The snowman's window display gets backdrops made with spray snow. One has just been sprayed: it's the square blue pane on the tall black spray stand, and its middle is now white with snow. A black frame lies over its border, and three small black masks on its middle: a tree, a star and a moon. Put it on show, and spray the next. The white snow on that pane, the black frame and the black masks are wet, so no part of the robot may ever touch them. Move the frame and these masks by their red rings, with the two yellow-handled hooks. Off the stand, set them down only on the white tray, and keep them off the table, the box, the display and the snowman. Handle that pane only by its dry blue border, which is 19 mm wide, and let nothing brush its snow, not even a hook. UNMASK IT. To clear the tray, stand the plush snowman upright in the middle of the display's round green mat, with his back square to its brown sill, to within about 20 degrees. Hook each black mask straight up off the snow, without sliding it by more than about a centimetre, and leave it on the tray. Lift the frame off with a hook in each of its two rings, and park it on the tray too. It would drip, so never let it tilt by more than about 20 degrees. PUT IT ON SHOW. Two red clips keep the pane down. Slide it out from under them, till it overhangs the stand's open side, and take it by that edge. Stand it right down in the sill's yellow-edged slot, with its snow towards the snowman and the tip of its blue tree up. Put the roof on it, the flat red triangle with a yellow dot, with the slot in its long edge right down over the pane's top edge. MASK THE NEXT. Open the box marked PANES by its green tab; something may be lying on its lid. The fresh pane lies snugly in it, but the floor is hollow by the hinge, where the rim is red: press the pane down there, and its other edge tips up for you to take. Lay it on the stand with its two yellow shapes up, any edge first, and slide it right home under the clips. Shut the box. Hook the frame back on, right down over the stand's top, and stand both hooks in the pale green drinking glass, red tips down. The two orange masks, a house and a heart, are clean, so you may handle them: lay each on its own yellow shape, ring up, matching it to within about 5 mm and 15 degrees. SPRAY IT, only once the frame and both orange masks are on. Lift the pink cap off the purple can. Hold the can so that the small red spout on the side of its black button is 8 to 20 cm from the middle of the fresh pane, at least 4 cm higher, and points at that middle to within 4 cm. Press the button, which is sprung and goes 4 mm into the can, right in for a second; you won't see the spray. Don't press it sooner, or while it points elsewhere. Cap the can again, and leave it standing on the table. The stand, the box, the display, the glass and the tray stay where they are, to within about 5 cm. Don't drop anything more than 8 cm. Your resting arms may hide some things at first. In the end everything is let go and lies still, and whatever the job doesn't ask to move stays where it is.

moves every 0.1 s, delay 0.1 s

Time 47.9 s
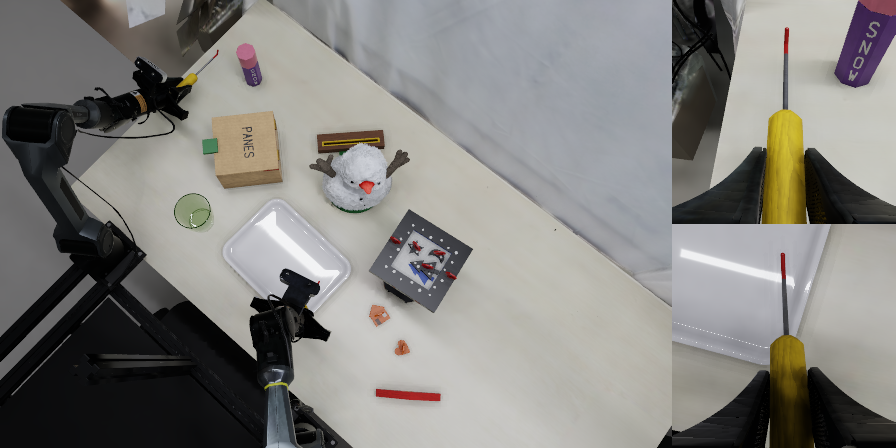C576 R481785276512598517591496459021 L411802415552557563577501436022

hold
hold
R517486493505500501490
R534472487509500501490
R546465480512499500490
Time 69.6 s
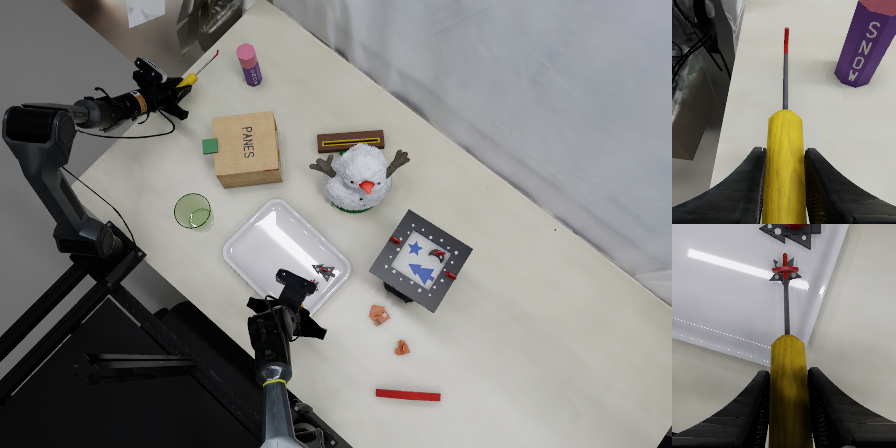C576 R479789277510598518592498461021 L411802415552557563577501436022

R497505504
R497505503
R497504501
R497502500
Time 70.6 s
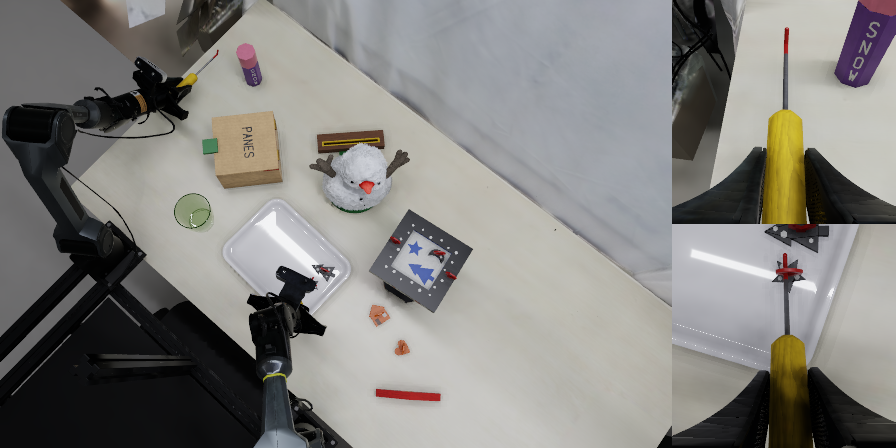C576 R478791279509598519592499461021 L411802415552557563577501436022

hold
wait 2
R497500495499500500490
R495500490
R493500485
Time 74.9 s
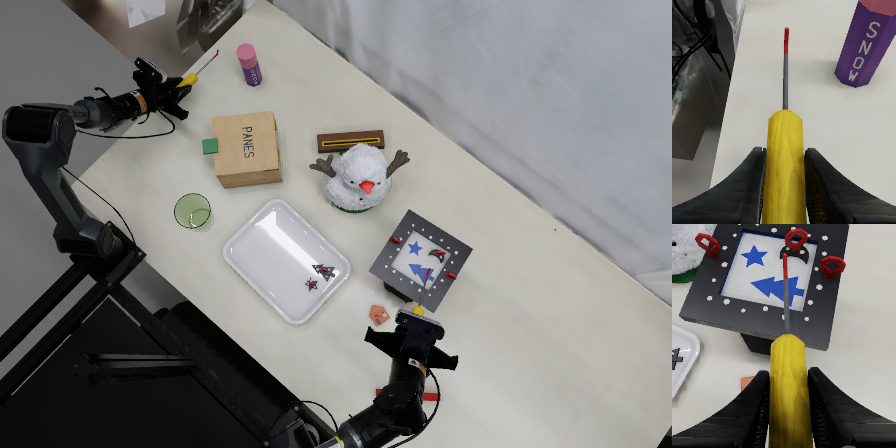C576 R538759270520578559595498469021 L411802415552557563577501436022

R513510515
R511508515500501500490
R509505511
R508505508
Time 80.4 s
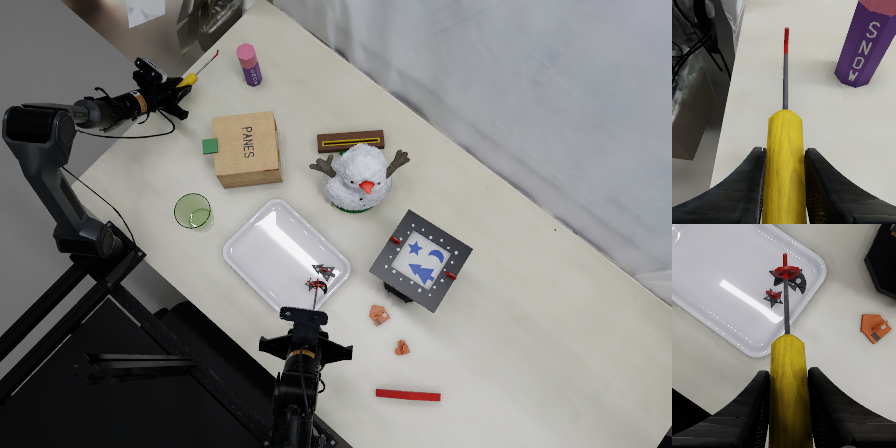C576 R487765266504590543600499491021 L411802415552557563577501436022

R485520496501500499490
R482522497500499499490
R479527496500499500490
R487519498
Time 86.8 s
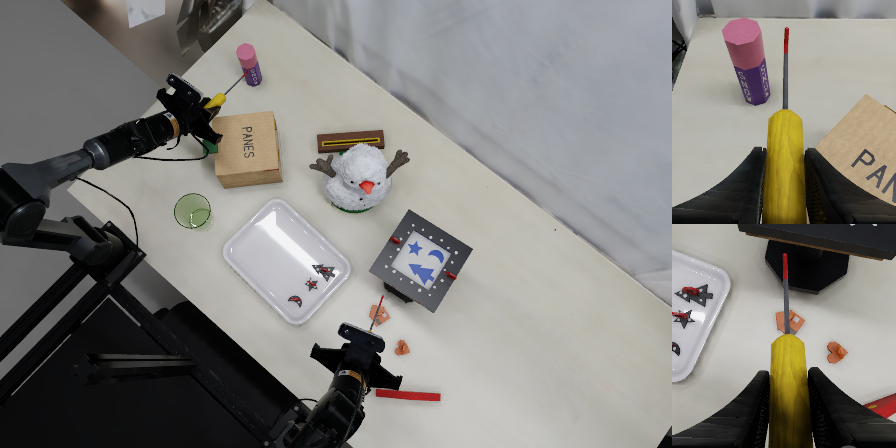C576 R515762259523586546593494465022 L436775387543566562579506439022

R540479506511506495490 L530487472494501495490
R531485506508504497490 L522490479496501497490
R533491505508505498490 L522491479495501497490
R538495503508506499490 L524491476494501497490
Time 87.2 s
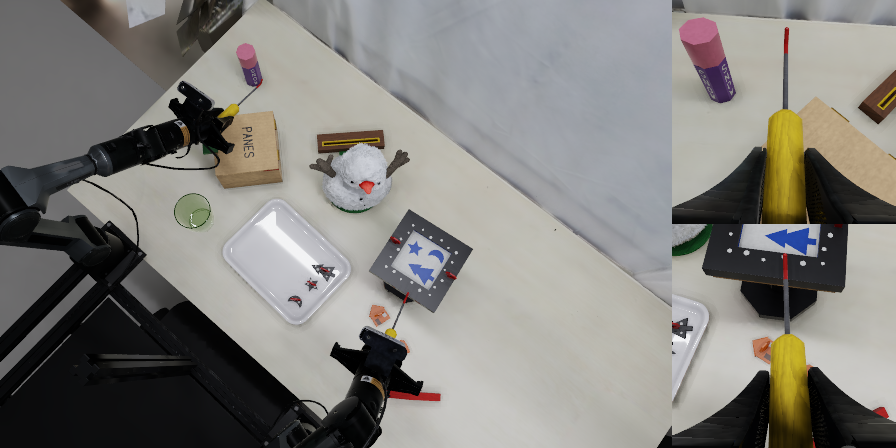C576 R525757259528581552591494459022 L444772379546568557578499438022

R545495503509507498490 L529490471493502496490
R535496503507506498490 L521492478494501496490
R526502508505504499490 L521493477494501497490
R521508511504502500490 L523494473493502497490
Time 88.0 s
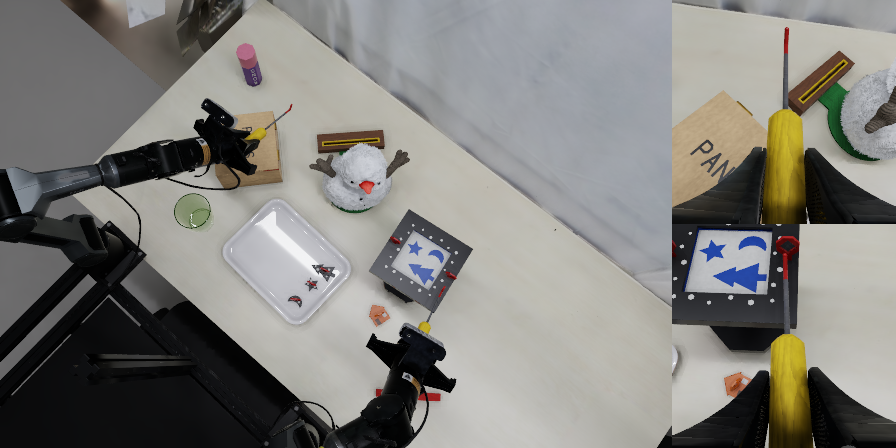C576 R540759263532577556588498452022 L460766364555570546574485434022

R507517509 L526498466492503499490
R505515506 L519499475494502500490
R504510504 L518499474494503500490
R503507502 L519500470494504501490
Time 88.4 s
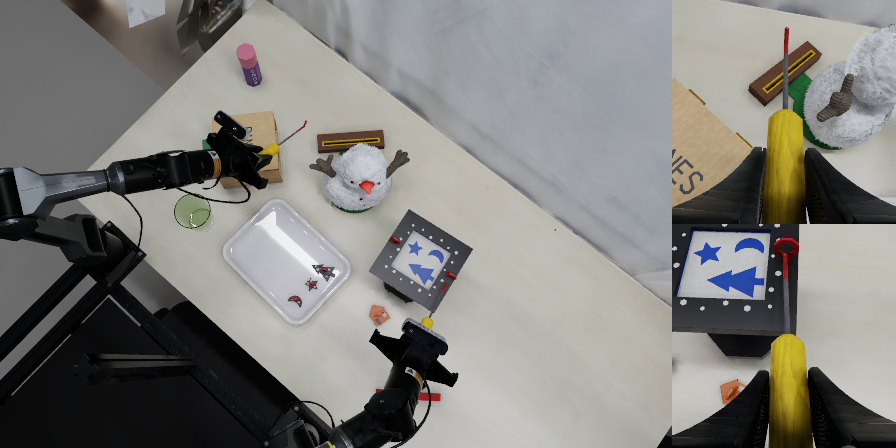C576 R541762265532576556588497453022 L467765354558571540571480433022

R503506501 L524498464493505501490
R503506501 L518500472495503501490
R503506501 L516500472495503501490
R502505501 L517500468496504502490
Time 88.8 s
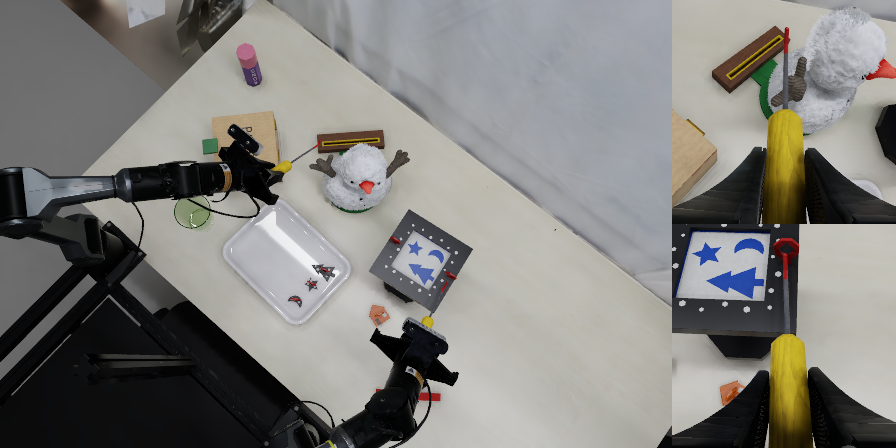C576 R541763265532576556588498452022 L473763345560573533568475431022

R501503500 L520499463496505502490
L515500472496504502490
L514501471497504502490
L515501467498504503490
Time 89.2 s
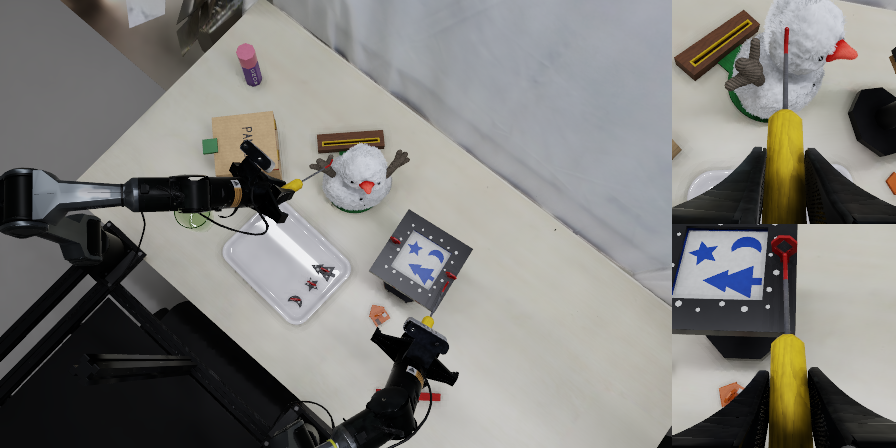C576 R542764266532576556588498452022 L479762334561575527564473428022

L518500460498506504490
L513501472499504503490
L512501472501505504490
L514502468502505504490
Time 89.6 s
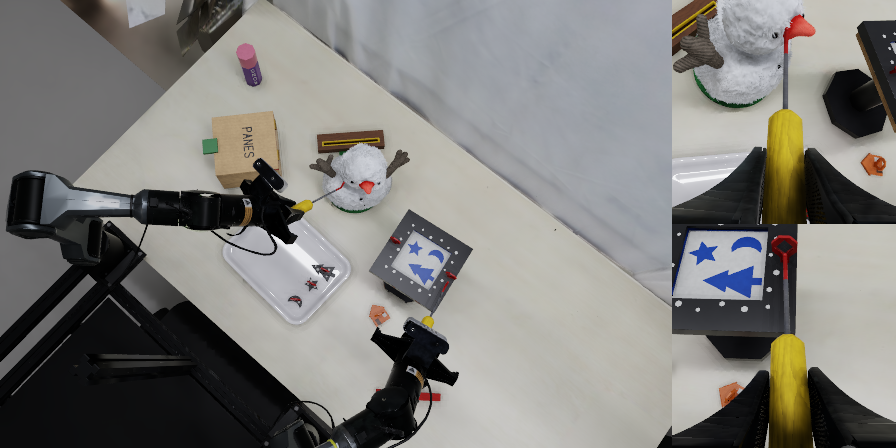C576 R542764266532576556588498452022 L484761323561576522561473425022

L516501461503507505490
L512501472502505503490
L511501473505505504490
L513501470508505504490
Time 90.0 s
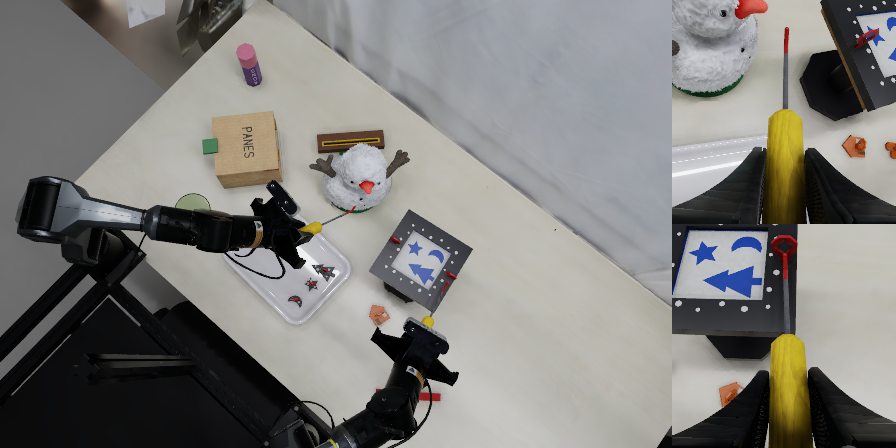C576 R542764266532576556588498452022 L489761313560578519557476421022

L516501463510507505490
L512502473508505503490
L513501476511504503490
L514501476514504502490
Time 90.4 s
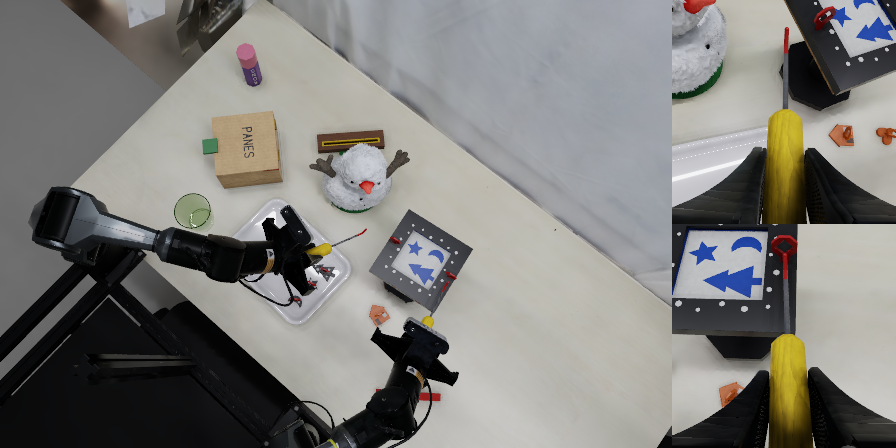C576 R542764266532576556588498452022 L494761301559578522551485415022

L514500476514504502490
L514505486511503501490
L514509497508500501490
L513511503506499501490
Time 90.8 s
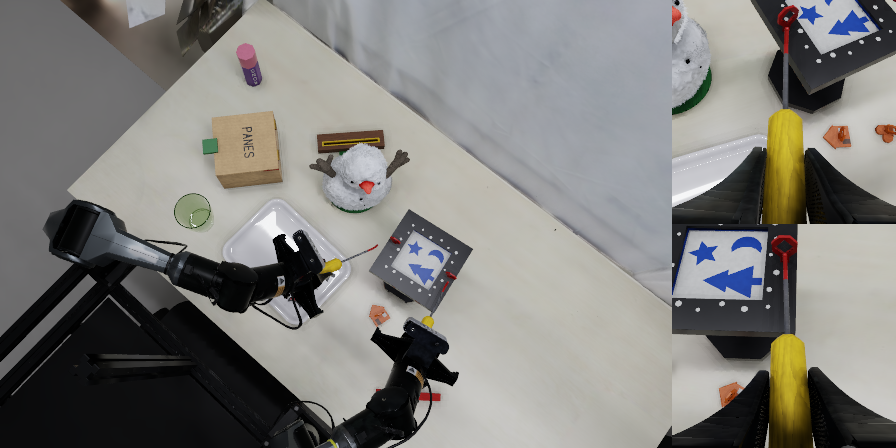C576 R542764266532576556588498452022 L499761295559576528547495412022

L511510505504499501490
L508508505
L506507505
L507507505
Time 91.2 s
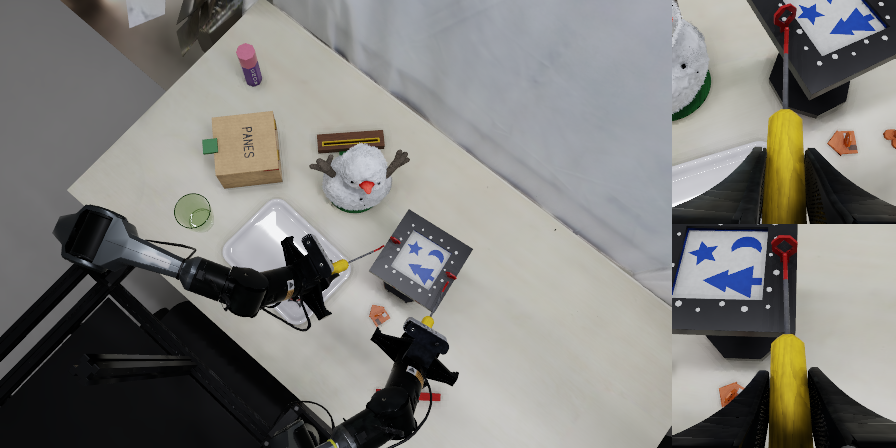C576 R542764266532576556588498452022 L502764295558575530547498412022

L507507504
L508508504
L506506503
L505504503
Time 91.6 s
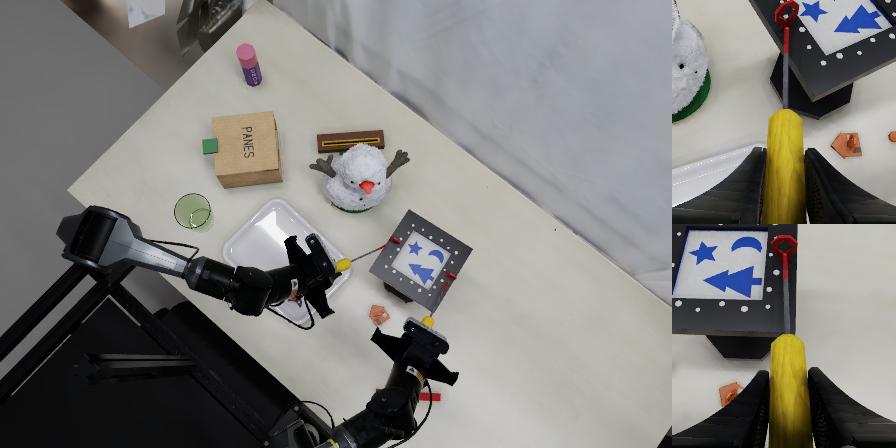C576 R542764266532576556588498452022 L503767296558575530547499412022

L503502502
L503501502
L502501502
L502501502
L502501502
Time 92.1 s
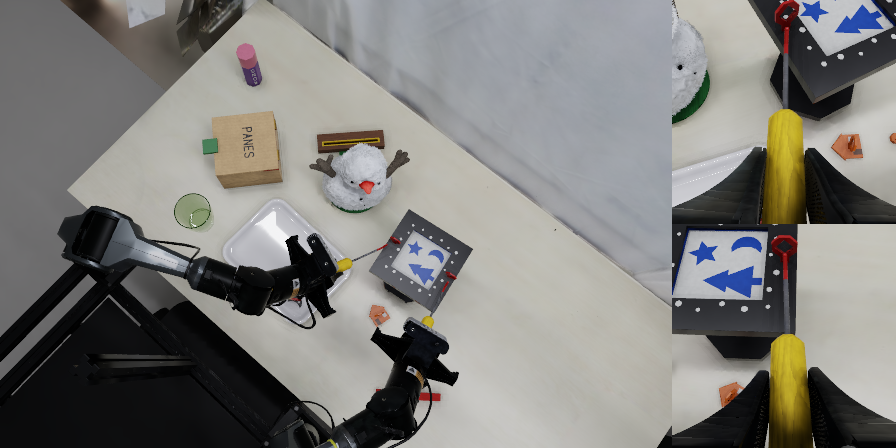C576 R542764266532576556588498452022 L504767296558575531547499412022

hold
hold
hold
hold
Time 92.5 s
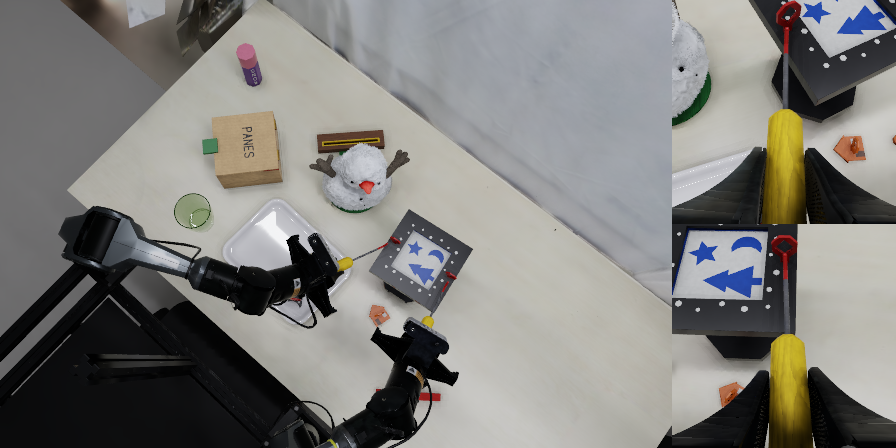C576 R542764266532576556588498452022 L504768297558575531547500412022

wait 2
R501503503 L502500501
R502506505 L505501502
R503506507 L507501503
R504505508 L507501504
R504502508 L507501503
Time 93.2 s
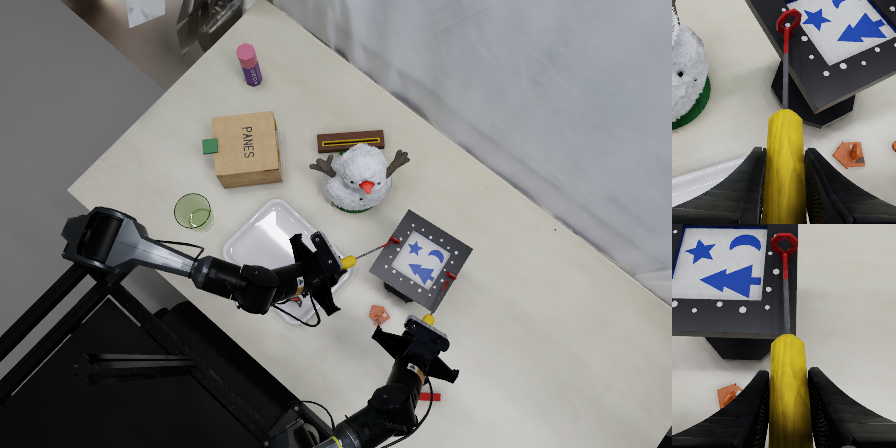C576 R542766267532576556588498452022 L506767298559574532548499412022

R505499509 L507500503
R505495509 L506499502
R507491509 L505497503
R507489509 L504497503
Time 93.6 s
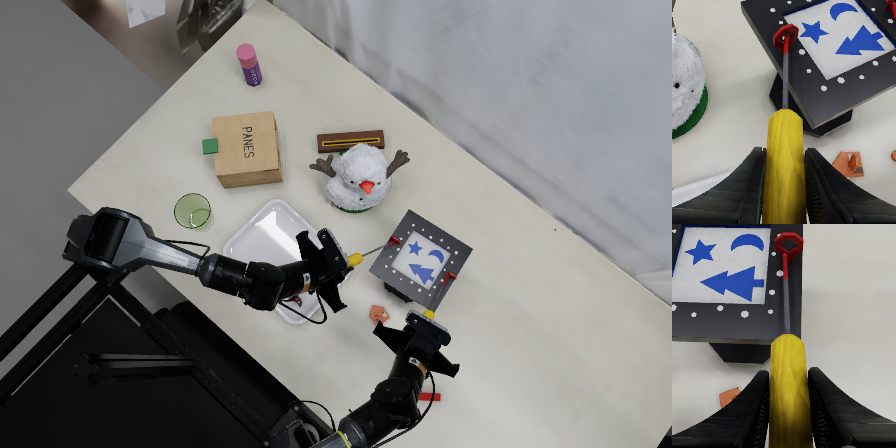C576 R543767269531577556588499452022 L509767299560574531548498412022

R508488509 L503496503
R507488508 L501499502
R506489506 L499501501
R505490506502501498490 L497503501
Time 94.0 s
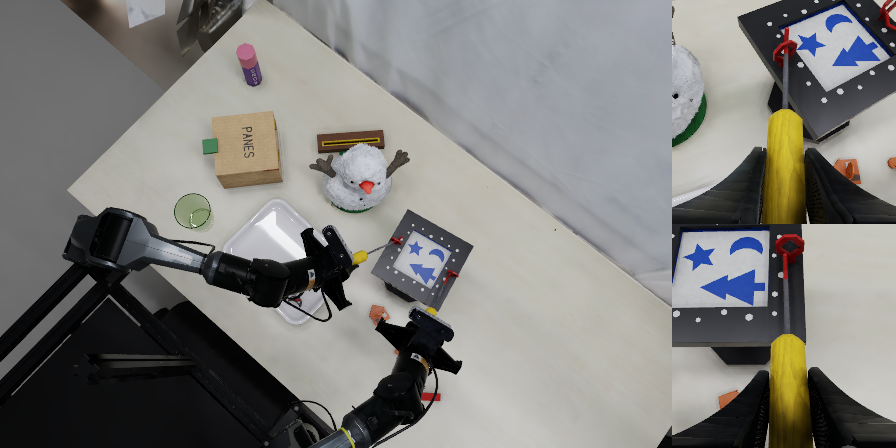C576 R544766270531578555588499452022 L511765300560574531547498412022

R505490505502501498490 L497503501
R505490505502501498490 L497503501
R505490505502501497490 L497502500
R505491505502501497490 L497502500
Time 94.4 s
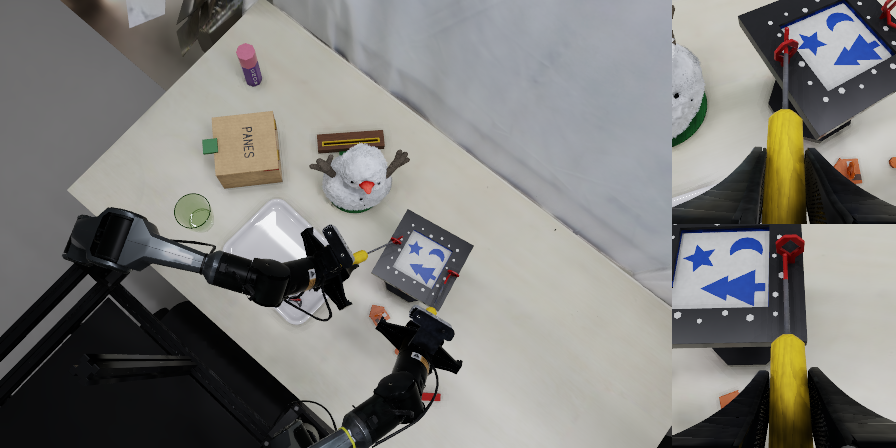C576 R544766271531578554588499452022 L511765300559574531547499412022

R504492504502501497490 L498501500
R504494503
R503495502
R499501499
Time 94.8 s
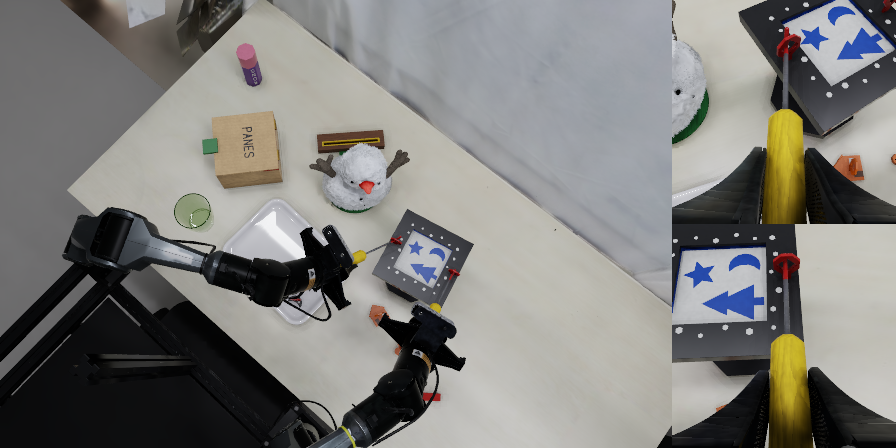C576 R546763272535575556587497451022 L511765300559575531548499412022

R496505497
R495505497
R496505497
R496505497
R496504497
R496504498
R497502499
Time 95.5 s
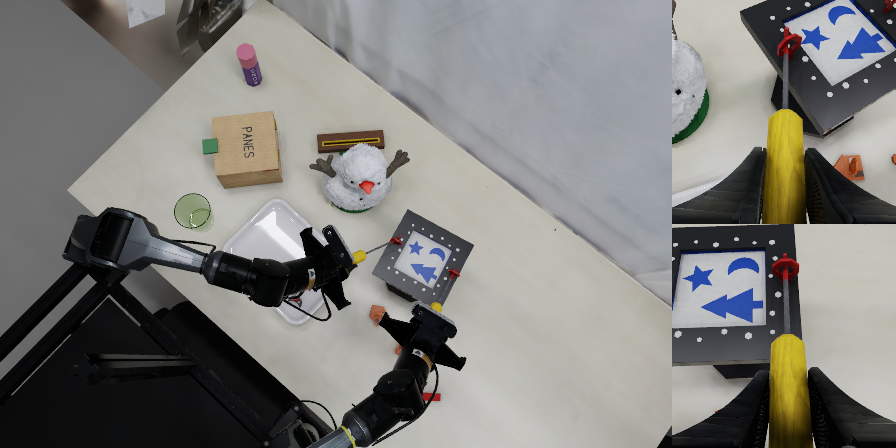C576 R545764272534576556587498451022 L511766300559575531548499412022

hold
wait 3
R502499500 L500500498
R504499500 L500500496
R505499501 L500500496
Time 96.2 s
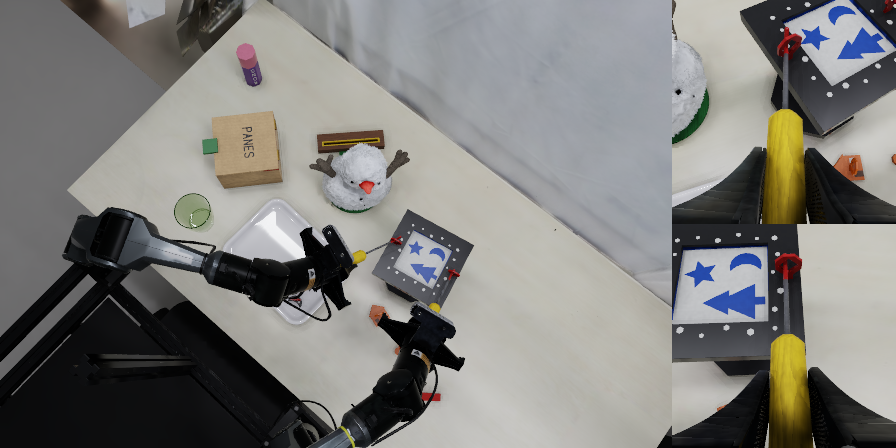C576 R545764272533576556587498451022 L510766300558575531548499412022

R506498502 L501500497
R506495503 L501497497
R506492504 L501494497
R505488504 L501489498
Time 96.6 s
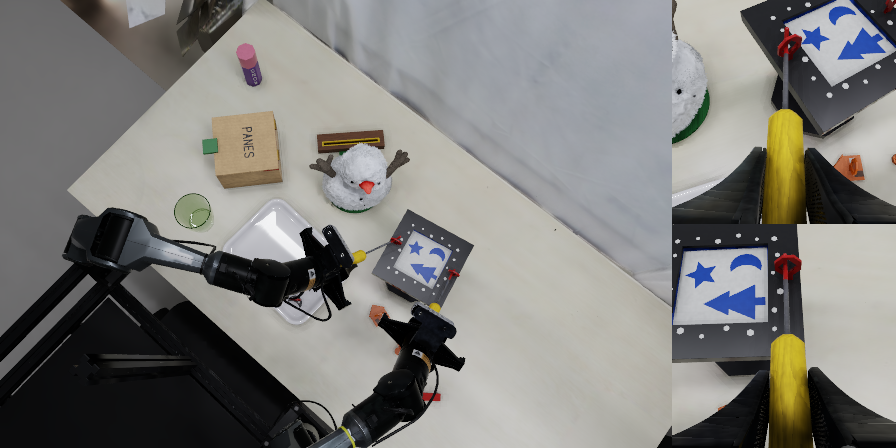C576 R545763272533576556587498451022 L511765300558575531548499412022

R504484503 L501484500
R503479502 L500478501
R502474501 L499474502
R492476501499499500490 L489477501
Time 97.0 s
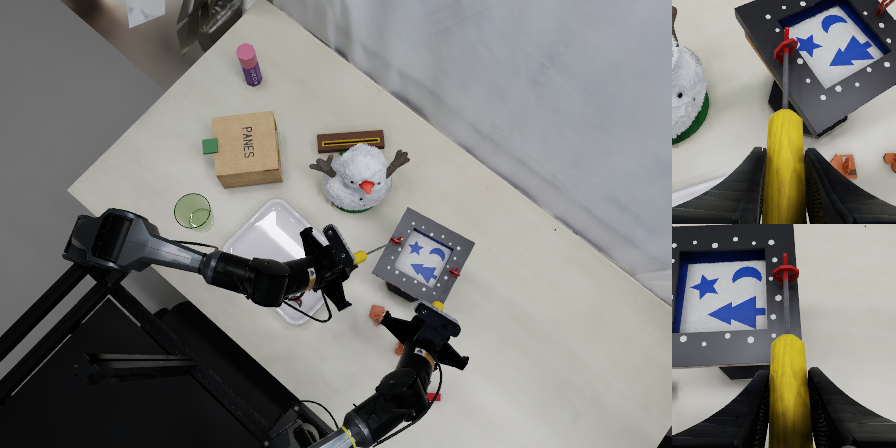C576 R546759272533576556587499451022 L511760299558576530547499412022

R482479502 L480481503
R470484504500498499490 L468487506500499501490
R461488506500497499490 L460490511
R470494503 L469494508
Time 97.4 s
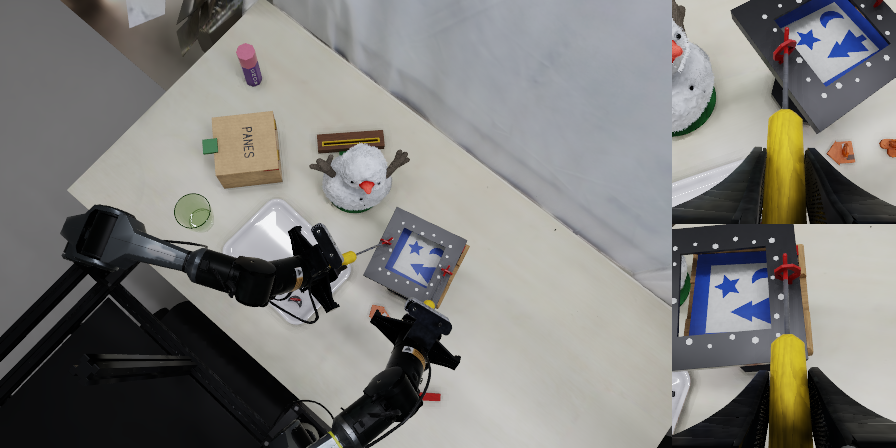C576 R539753273531577555588499452022 L503756298557577529546500411022

R470500500 L470498505500498500490
R467501500499499500490 L468499503
R474500500 L473499501
R472499501 L471498501499500499490
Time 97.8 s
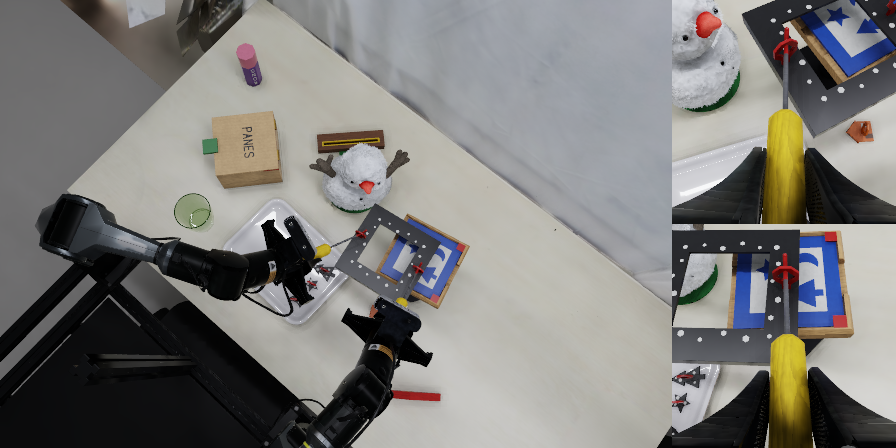C576 R525753273529578555589500454022 L490756301554578531549501413022

R468498502499500499490 L467498501499500500490
R474498501 L472498501
R472499500499500500490 L470499501
R468499501 L466500501499500500490
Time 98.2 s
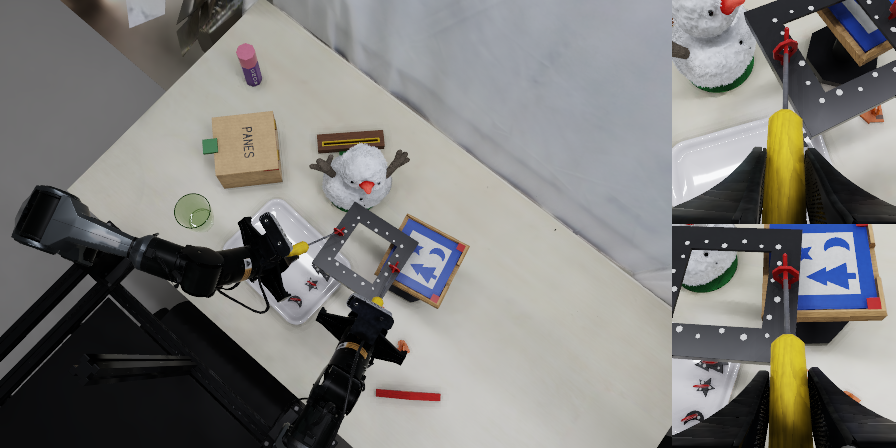C576 R516753274528579554589500455022 L481755302553579530549501413022

R474499501 L472500501
R473501502499501500490 L471502502499500500490
R468503503499500500490 L466505502499500501490
R476502502 L473505502
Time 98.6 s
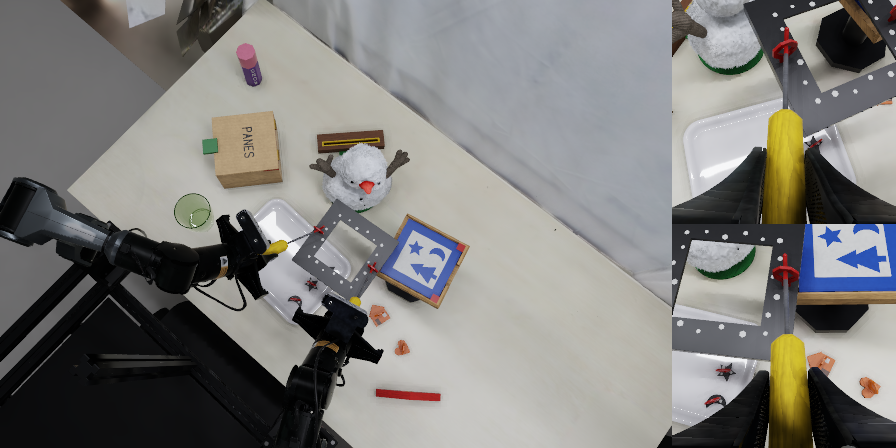C576 R503754274526581553590500456022 L469756303552580530549500413022

R475506503499500500490 L473508503499500502490
R472510505498499500490 L470512504498500503490
R479508504 L476511503
R479514506497500499490 L477516503498499502490
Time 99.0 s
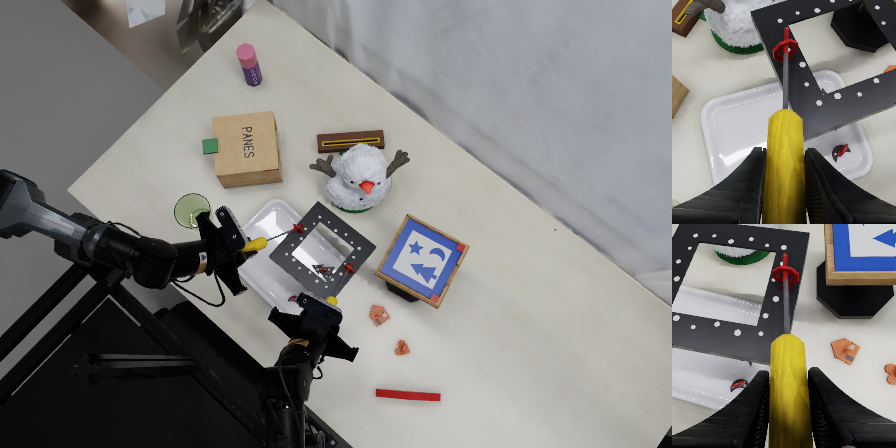C576 R494755274524581553590501457022 L461758305550582529549501413022

R476521508496500499490 L475521505497498503490
R482518506497500499490 L480517504498498502490
R482521507496500500490 L481521505497498503490
R480526509495499500490 L481525506497498503490
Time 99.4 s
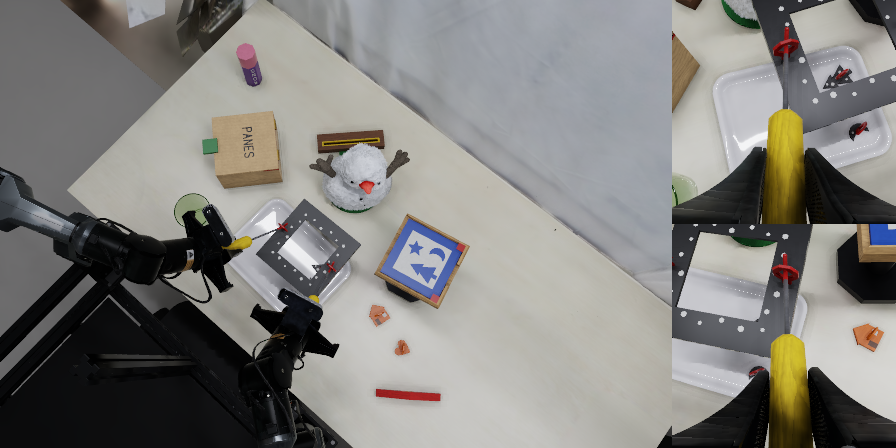C576 R486762275523584549590501457022 L453764307546584528550501414022

R482522510497499499490 L483522505497498503490
R480524511498499500490 L482524507497498503490
R477527512497499500490 L480527508497498504490
R481523511 L483524507497498503490
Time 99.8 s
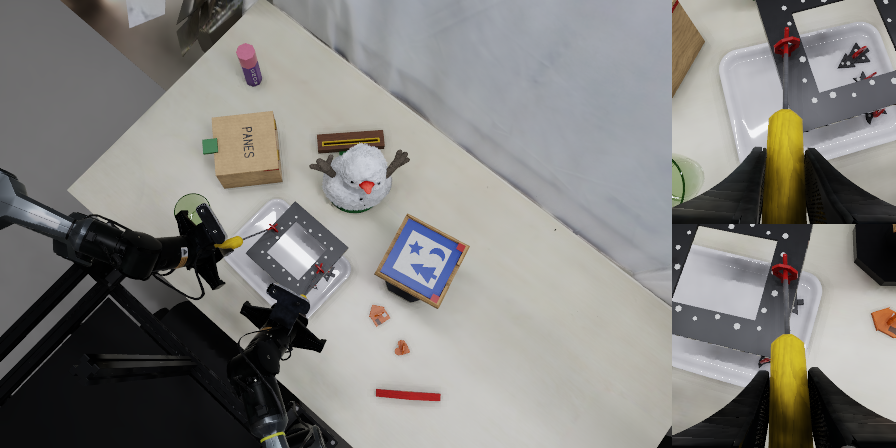C576 R480768277522586546590500457022 L447771308543586526551501414022

R480525511497499500490 L481526507497498504490
R478526511497499501490 L480526508497498504490
R481524510497498500490 L482523507498498504490
R484523509497498500490 L486523506497499504490
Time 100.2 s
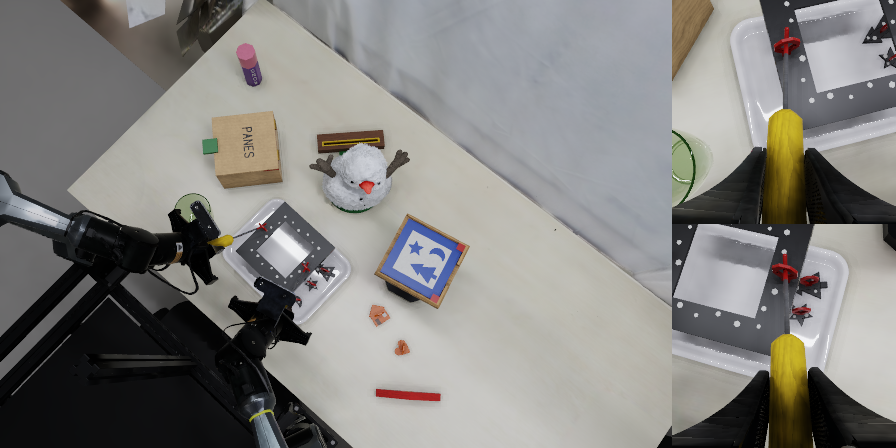C576 R472777280519589542591501458022 L440780311537589524554501416022

R488522508497498500490 L489522505497499504490
R490521507496499500490 L491521505497499504490
R494520507496499501490 L494519503497500505490
R498517506496499501490 L498518502498500505490
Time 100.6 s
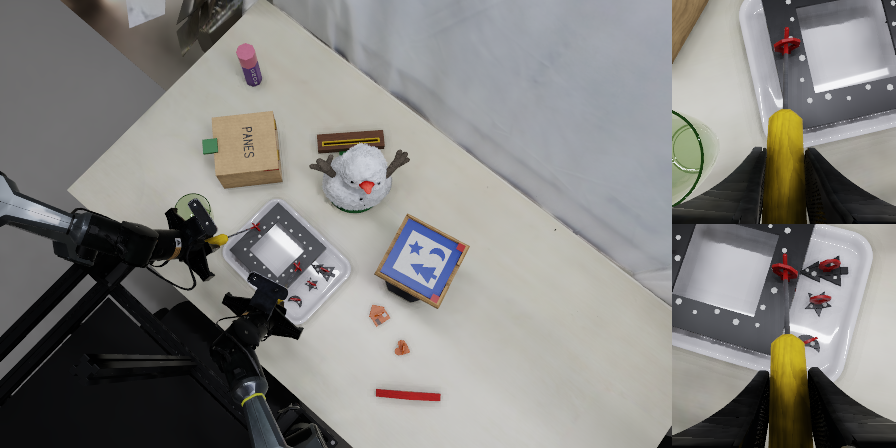C576 R468784282518591538591499458022 L438785313534591522555499416022

R499515505496499502490 L499517501498500505490
R501513505496499501490 L500515501498500504490
R501512505495499501490 L500514501497500505490
R501511506495499502490 L500513502497500506490
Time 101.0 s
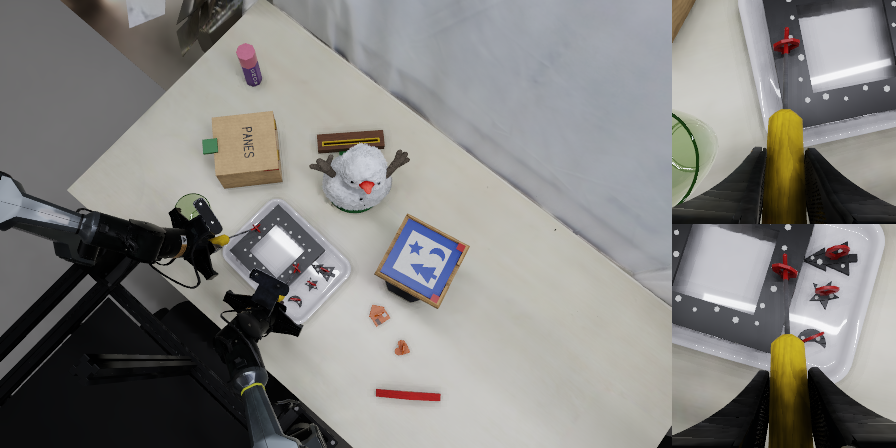C576 R468787282516592535591500458022 L438789313531593520555500416022

R501510507494499502490 L501513502497500507490
R501507507496499502490 L502509502497500505490
R500504507 L502505500498500503490
R500503505 L501503499
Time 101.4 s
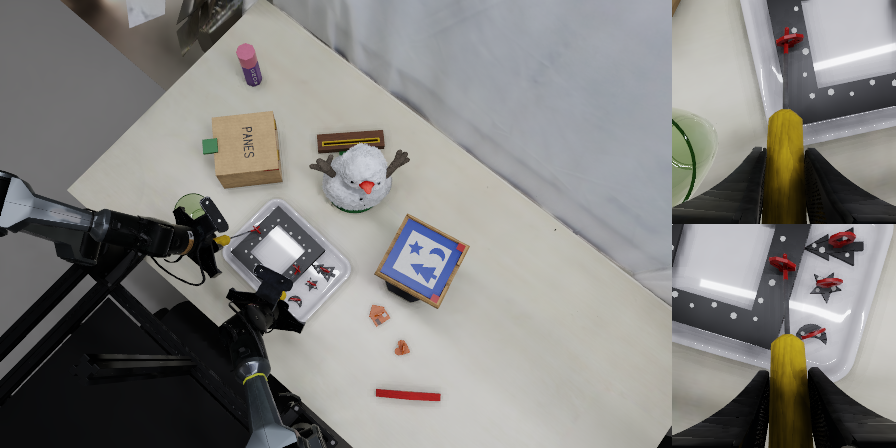C576 R469790283514595529591500458022 L438792314525595517555500416022

R500502505 L501502499
R500502505 L501502500
R500502505 L501502500
R500501504
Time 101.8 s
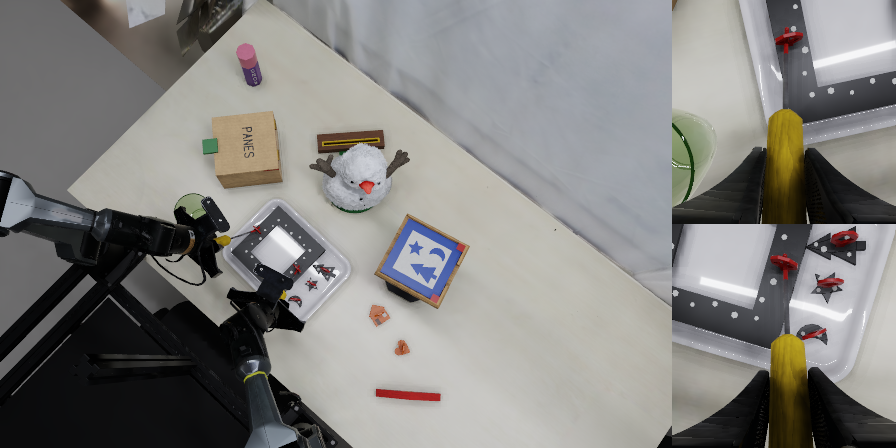C576 R469790283513595529591500459022 L438792314525596516554500416022

R500500503
R500500502
R499499502
hold
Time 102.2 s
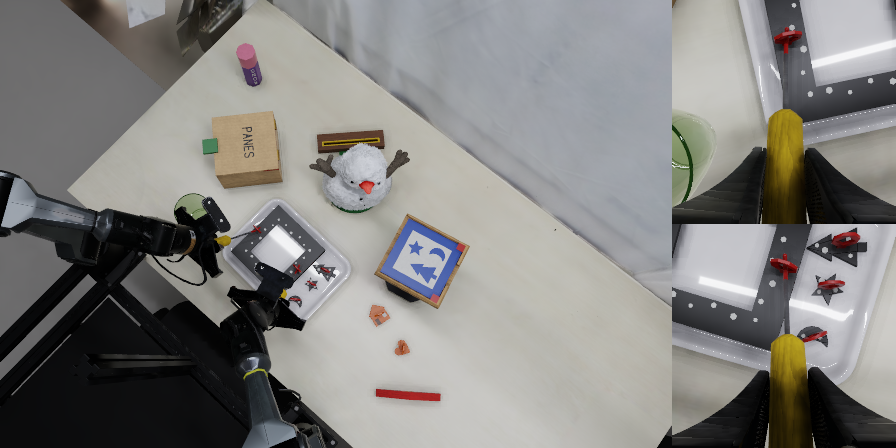C576 R469790284513595529591500458022 L438792314524596516554500416022

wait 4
R497501496 L496501497
R495501492 L492501494
R493502487 L487502491
R493502482 L483502490
R493500478 L480500490
R494498477 L478498490
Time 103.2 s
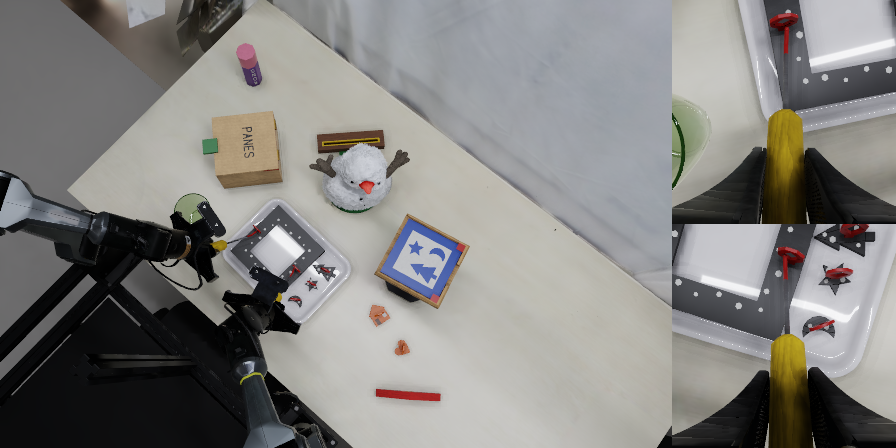C576 R466791281513595529591500459022 L436793311524596515555499417022

R497498481 L482498494
R500486483 L484487496
R501475482 L485475497
R502478485 L489478498
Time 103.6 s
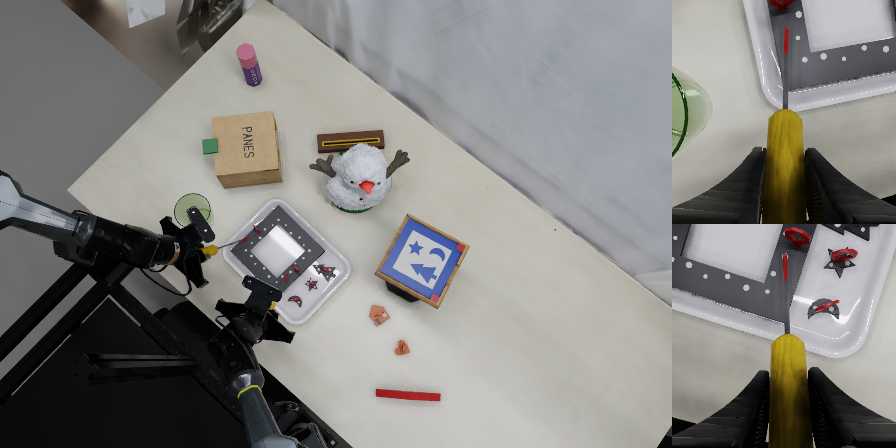C576 R463788277512594531591501460022 L431791308525596516555499416022

R501487490 L493486499
R501495494 L497494499
R501497495 L498497498
R501497496 L499497498
